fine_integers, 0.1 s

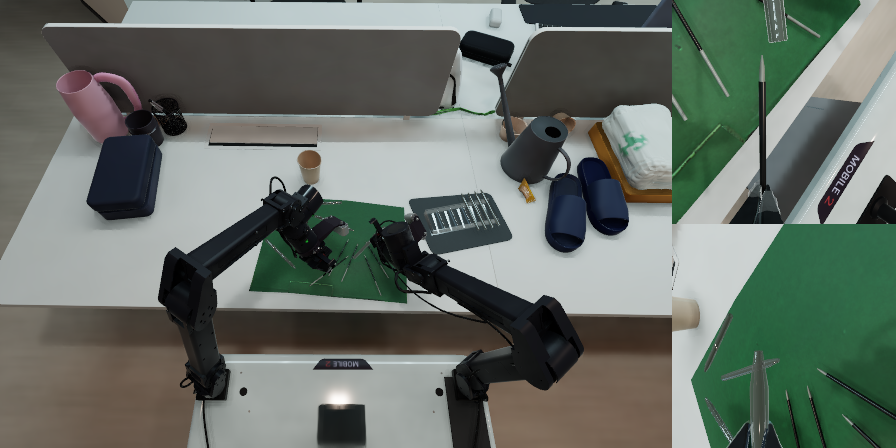R 345 -95 102, 70 28 -66, -48 -49 -72, 8. L 251 35 115, -25 -46 -85, -66 -56 50, 2. Camera -102 11 958, 49 0 -87, 0 -100 0
34496,-9514,10150,-21664,10560,-7300,848,25149,3511,11480,23784,-10329,-715,213

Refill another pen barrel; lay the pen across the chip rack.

34725,-10105,10907,-20387,11821,-8359,0,25632,3023,11503,23892,-10367,-697,0
